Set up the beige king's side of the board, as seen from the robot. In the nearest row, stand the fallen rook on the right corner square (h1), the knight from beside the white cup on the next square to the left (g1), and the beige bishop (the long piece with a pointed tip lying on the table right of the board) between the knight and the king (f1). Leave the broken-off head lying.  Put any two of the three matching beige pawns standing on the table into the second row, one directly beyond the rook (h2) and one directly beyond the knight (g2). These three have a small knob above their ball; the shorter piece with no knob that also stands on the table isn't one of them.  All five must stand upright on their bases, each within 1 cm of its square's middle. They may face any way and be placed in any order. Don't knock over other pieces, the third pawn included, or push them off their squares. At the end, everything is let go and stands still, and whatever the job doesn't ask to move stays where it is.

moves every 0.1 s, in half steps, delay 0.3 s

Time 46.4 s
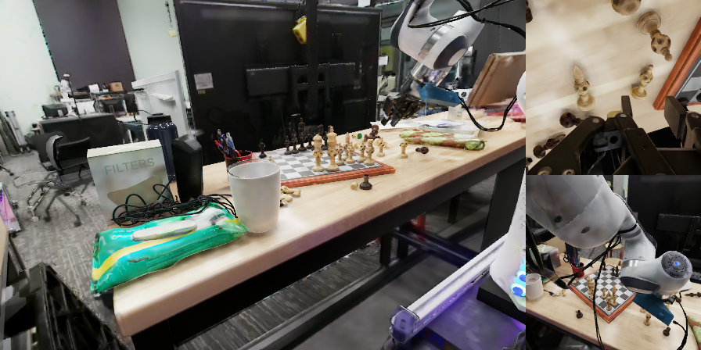C519 R607544476467582546407479469037e616429351

R536514546522496486500
R532516544518498487500
R525514541515498489500
R523514538513498491500
R522514536513500491500
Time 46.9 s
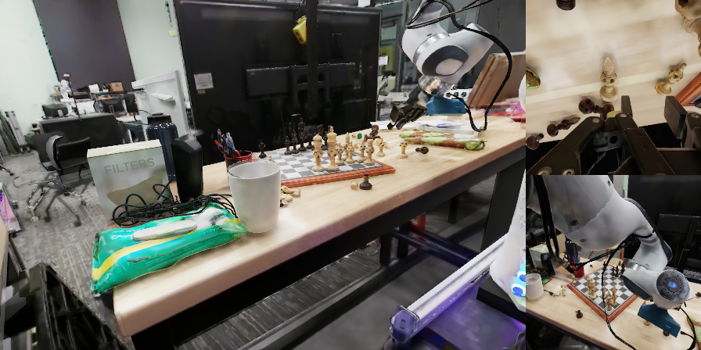C519 R614547480470577557407490464037e614430357

R520514535511500492500
R519512533511500492500
R521512532511498492500
R518510531511498495500
R516506528509498496500
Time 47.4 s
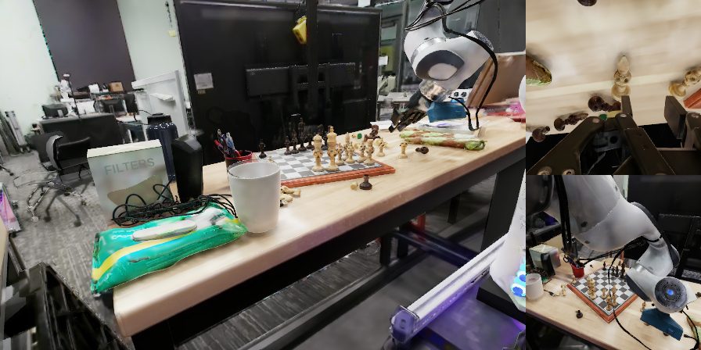C519 R616550483473575561407495464037e612432361

R512502526508498497500
R508498524506498498500
R507496522506498498500
R505498521507498500500
R504498519
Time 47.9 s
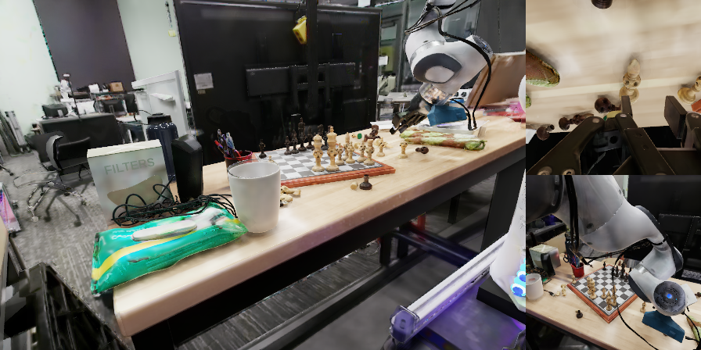C519 R618552484475574563407499464037e611432364

R505500516
R504500512
R500502507
hold
hold
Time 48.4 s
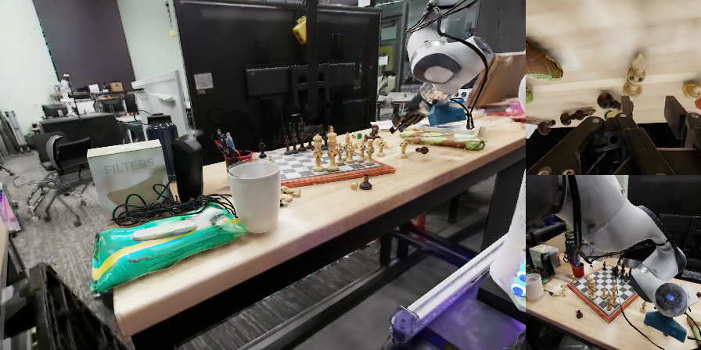C519 R619551486475572564407500463037e611433365

R496500498
R498498497
R498498497
R498498497
hold
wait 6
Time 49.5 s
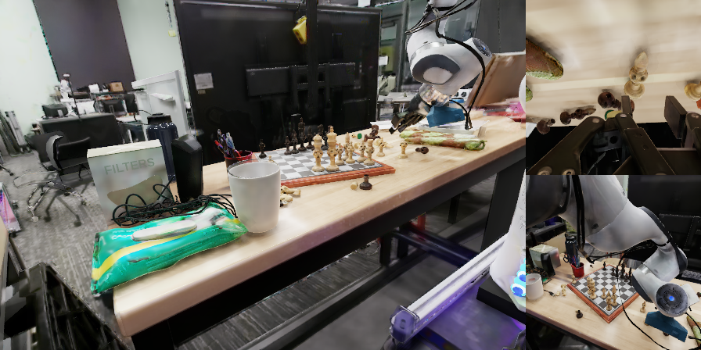C519 R619552487474572565407500463037e610433366

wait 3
R498510501
R496520505498502501500
R492540513
R490560520499502498500
R491570524
R494572532
R495562534
R498554534
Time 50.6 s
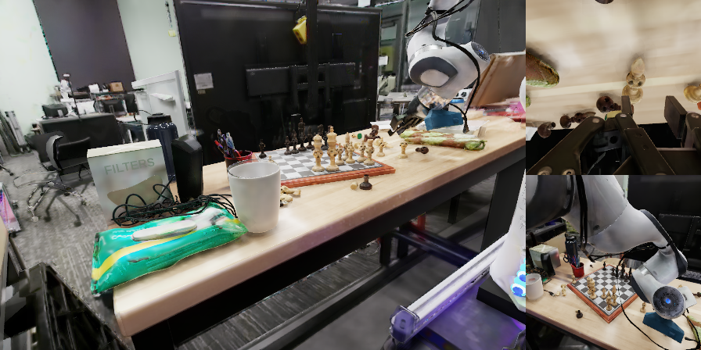C519 R617555487475571565406498465037e609434368

R498542528
R499534526
R499528523
R498524521
R499520518
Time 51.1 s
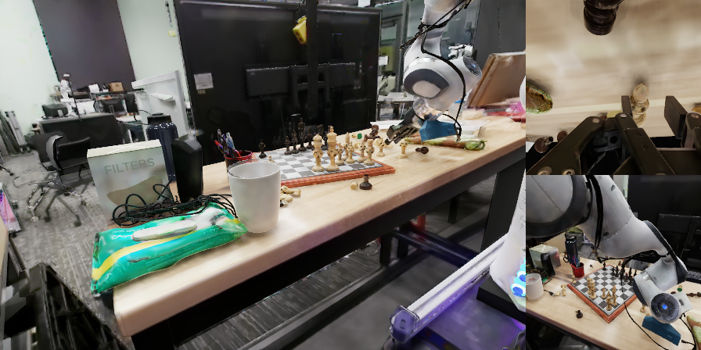C519 R617563490475572565406499466037e605438375

R499518516
R498516514
R498516514
R499516513
R502512509
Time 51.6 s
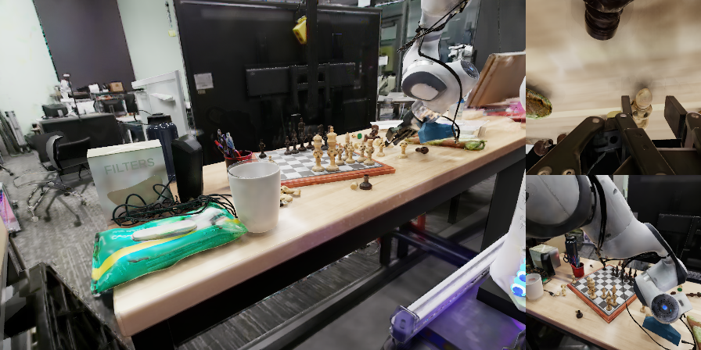C519 R617564491476572565406499466037e604439377

R504506505499500498463
R504500502500500500463
R503496500500500500465
R500494497500500500475
R498488497500500500484
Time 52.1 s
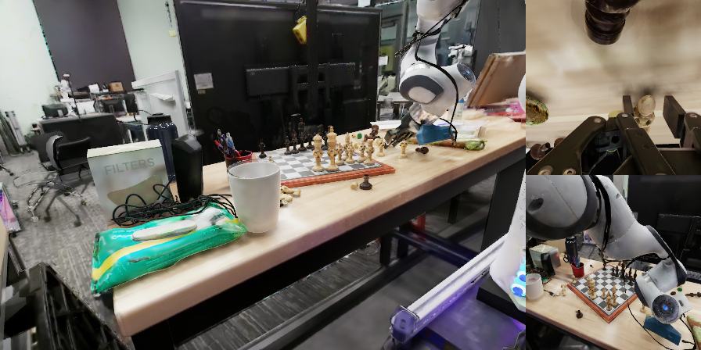C519 R616567492476572565406500465030e603440379

R498480497500500500485
R498464497500500500485
R499450496500500500485
R500434493
R500424490
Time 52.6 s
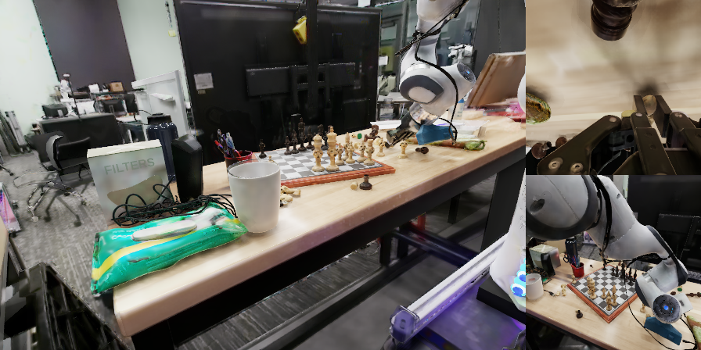C519 R616566493476572565406500465015e603440379

R499438486
R499458481
R496480478
R497494475493502500490
R497500475493502500490
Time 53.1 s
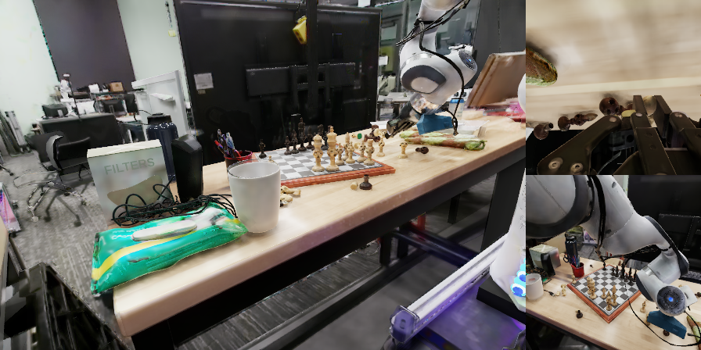C519 R617557495475571566407501464015e605438375

R497496480
R497494485
R497494492
R498496497
hold
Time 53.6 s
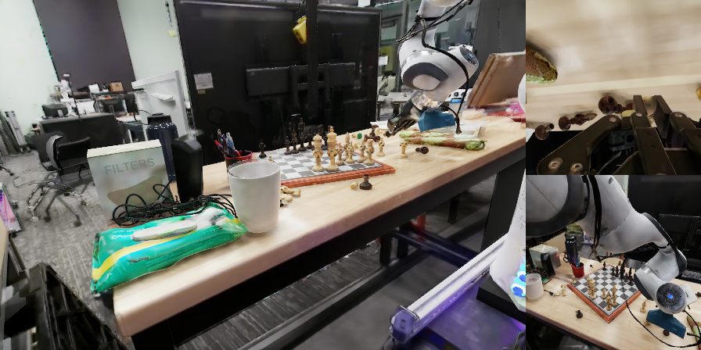C519 R617556493476572565406500465015e606437373

hold
R502502503
R502502503
R502502503
R502502503
R502502503
R502502503
R502502503
R502502503
R502502503
R500502503
R500502503
R500502503
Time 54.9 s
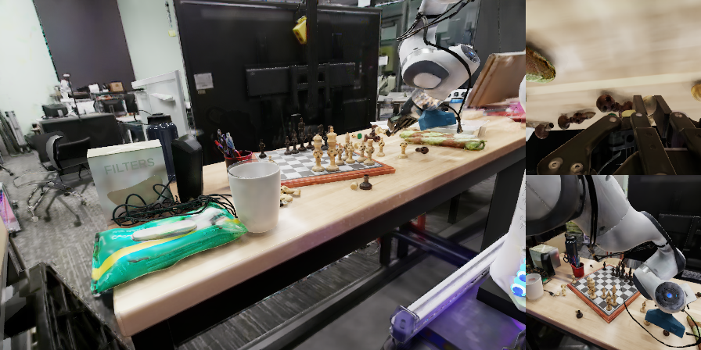C519 R616555492476572565406500465015e607436371

R500502503
R502502503
R501502504
hold
hold
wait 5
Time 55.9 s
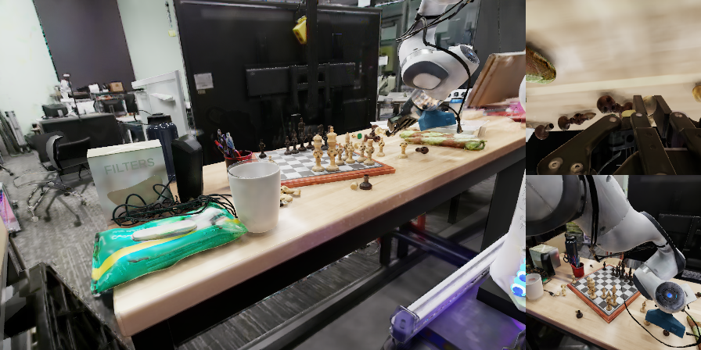C519 R616555492476572565406500465015e606436372

R495490489496502505490
R493480480493504508490
R483466460486510518490
R473452440481516524490
R465444422476520532490
R459440411474522536490
R459442406473524537490
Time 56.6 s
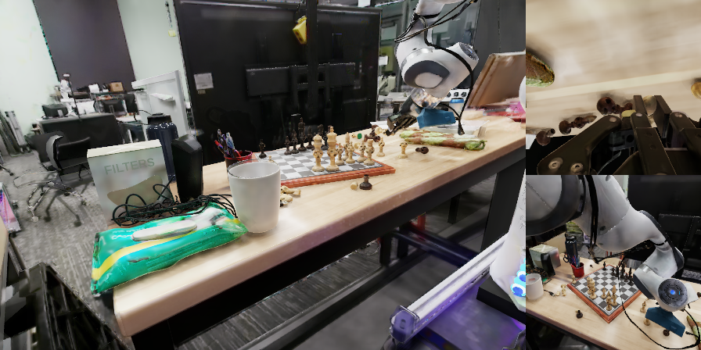C519 R616554492475575562405494468015e607435370

R459446406471526538490
R457450408470526537490
R454452410471526538490
R451456412470526540490
R455456414470526540490
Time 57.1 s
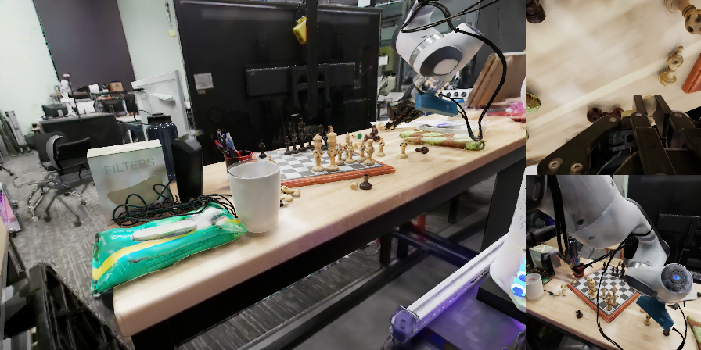C519 R611546482469579552405471487015e613431358

R457458418468526538490
R458458419469526535490
R458460419469526535490
R458462422468528534490
R458462422468528534490
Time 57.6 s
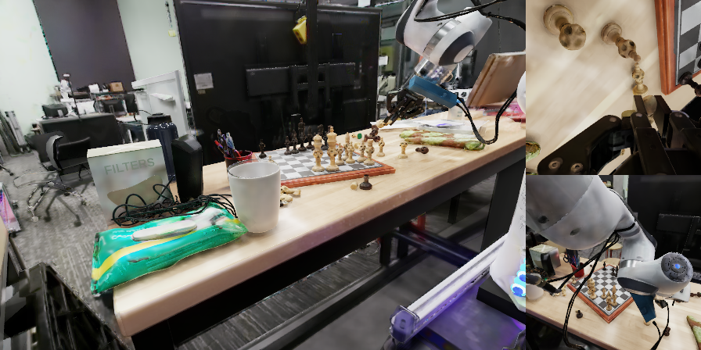C519 R604540471460581543414451512015e619429345

R459464424466528532490
R457464425466528532490
R457466425465530530490
R456466426466530528490
R456468426466530528490
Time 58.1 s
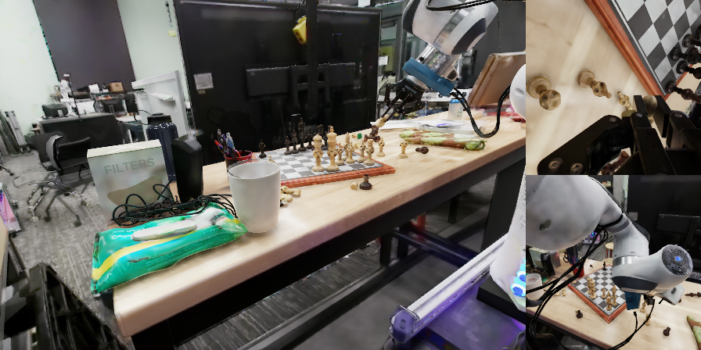C519 R597535462452580535430441539015e622428335

R456468426466530528490
R456470426466532528490
R453470425465532526490
R451472427466532525490
R447472427467532526490
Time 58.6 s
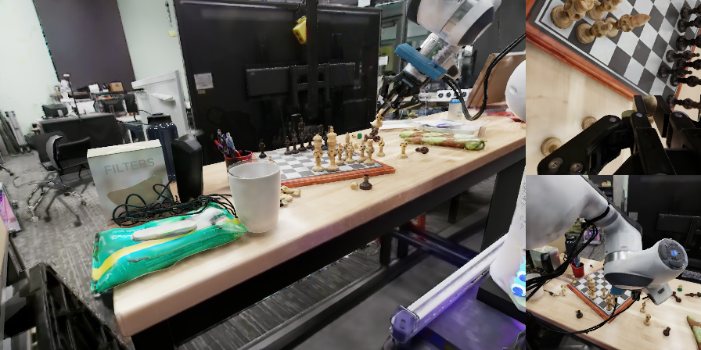C519 R589530453444578528451442565015e622429327

R445474429467534526490
R441476429466534528490
R439478431467536529490
R436484433467536529490
R434488434467536529490
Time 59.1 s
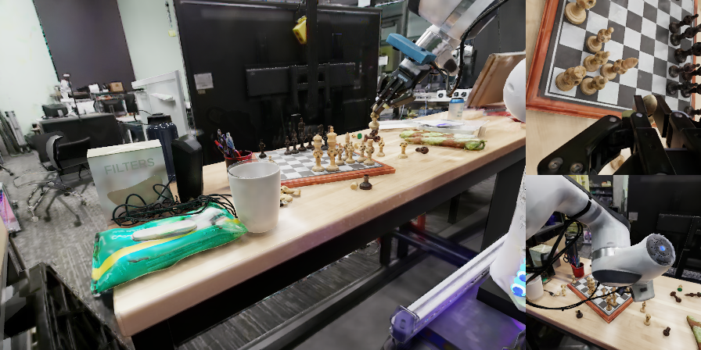C519 R581526444439576524475453585015e623431319

R428498436466536528490
R425504438466536528490
R424522447467536526490
R427536454469536525490
R441558467471536524490
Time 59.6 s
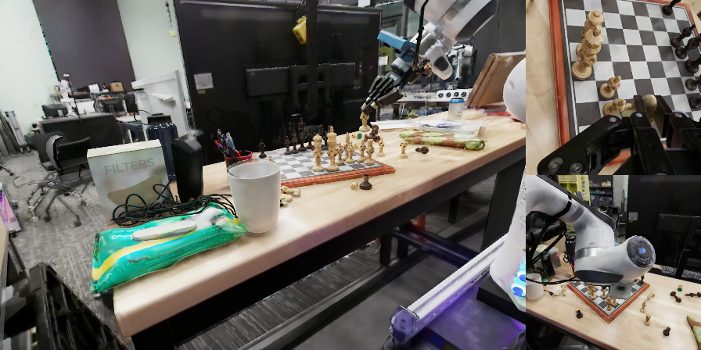C519 R569525436433571522501471596015e622432313

R455568476473534520490
R473560487481526514490
R485558493484518509490
R492552499490514507490
R496548501495512506490
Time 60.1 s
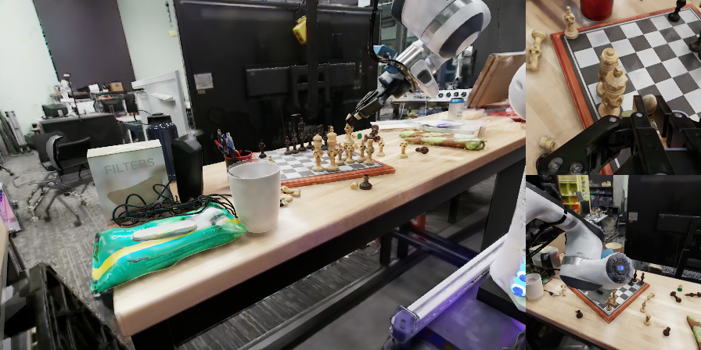C519 R557532429427565523524492597015e622432314

R497544500498508504490
R500536500500506503490
R500522500
R501510502
hold
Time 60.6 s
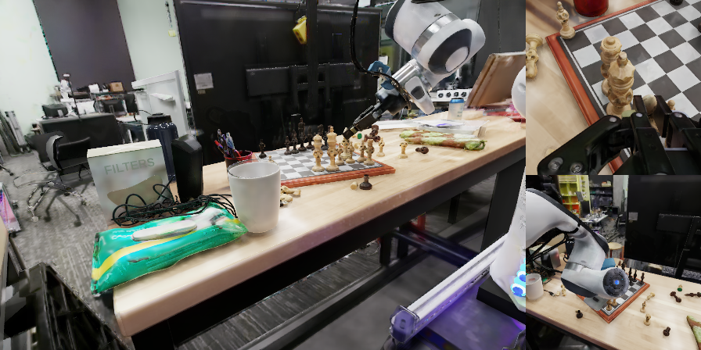C519 R555541429427564523531501595015e621430321

hold
hold
hold
R501506502
R500512500
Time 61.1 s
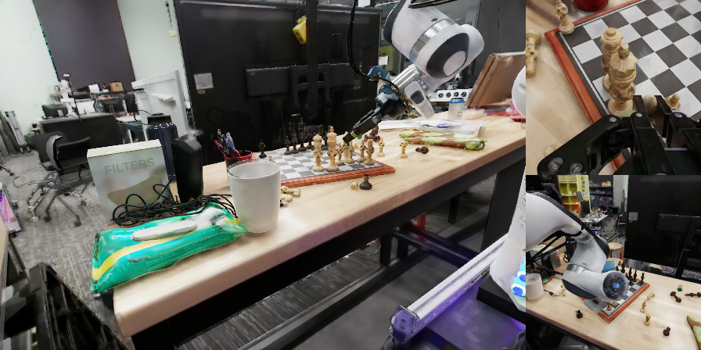C519 R555543428427564523532502595015e620429324

R500520497
R502524496
R502526496
R503520498
R502514499
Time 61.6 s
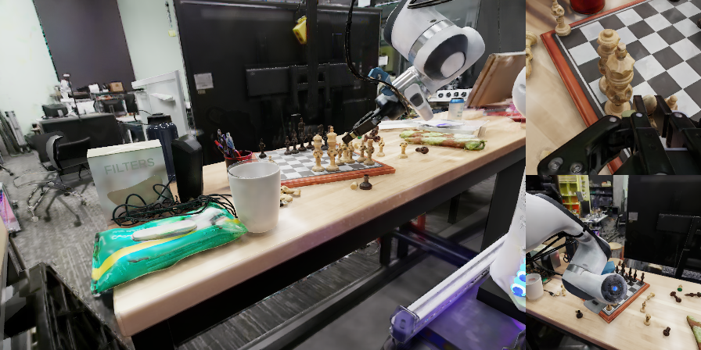C519 R555544429426563525533500594015e619429325

R502508499
hold
hold
hold
R501500502500500500514
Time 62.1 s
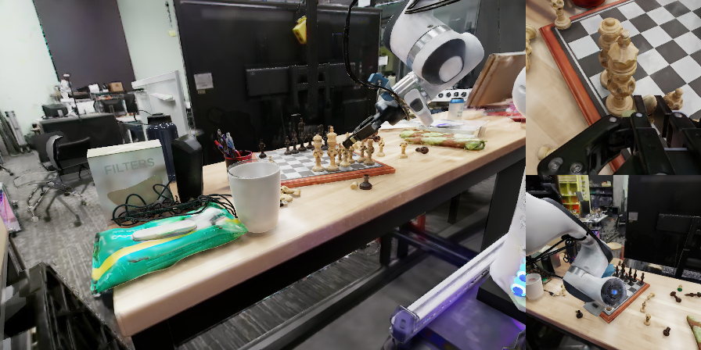C519 R555547429426563525533501595015e618429327

R501500502500500500510
R500500500500500500510
hold
hold
hold
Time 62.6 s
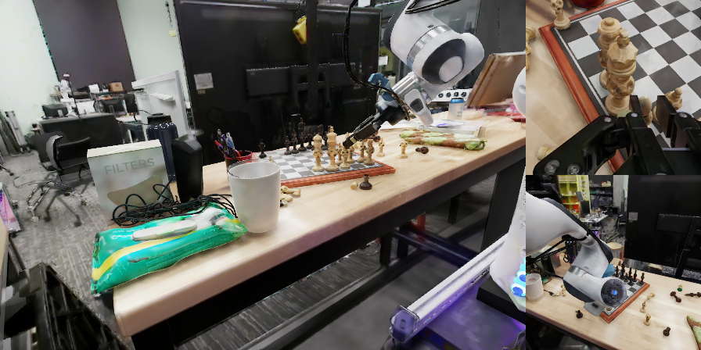C519 R555547429426563525533500594023e619429327

R500486500
R502474499
R502448499
R502426496
R497408490495498496500
R494398482494498495500
R482404466491498494500
